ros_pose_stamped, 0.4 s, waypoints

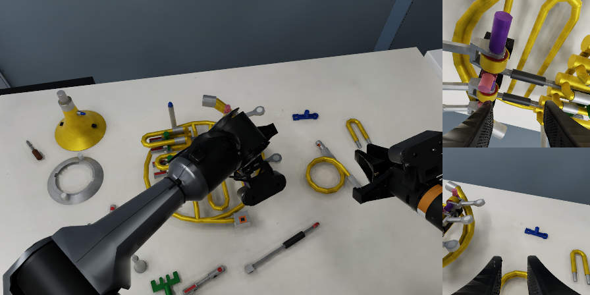R 286 -273 201, 88 24 -41, 27 -96 0, 21. L 360 -40 151, 46 5 -89, -30 95 -11, 43. Camera -5 37 736, 54 -9 -83, -17 -99 0
right_pose: {position: {x: 0.2860, y: -0.2726, z: 0.2014}, orientation: {x: -0.831, y: -0.114, z: -0.540, w: 0.072}}
right_gripper: {position: 0.0208}
left_pose: {position: {x: 0.3601, y: -0.0395, z: 0.1506}, orientation: {x: -0.161, y: 0.957, z: -0.016, w: 0.239}}
left_gripper: {position: 0.0427}

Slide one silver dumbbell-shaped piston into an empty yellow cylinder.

right_pose: {position: {x: 0.2858, y: -0.2723, z: 0.2012}, orientation: {x: -0.831, y: -0.113, z: -0.541, w: 0.071}}
right_gripper: {position: 0.0210}
left_pose: {position: {x: 0.3622, y: 0.0312, z: 0.1406}, orientation: {x: -0.449, y: 0.875, z: -0.050, w: 0.173}}
left_gripper: {position: 0.0430}
